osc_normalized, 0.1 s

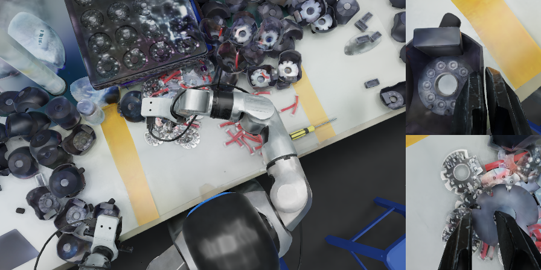R 317 -4 70, 11 32 -94, 85 -52 -8, 19. L 144 239 57, 50 -40 -77, -64 -77 -2, 3. Camera 102 8 958, 15 -8 -99, -47 -88 0

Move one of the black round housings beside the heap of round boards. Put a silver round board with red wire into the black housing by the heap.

[0.000, 0.000, 0.000, 0.000, 0.000, 0.000, 0.72, 0.065, -0.048, -0.007, -0.007, 0.004, 0.035, 1.00]
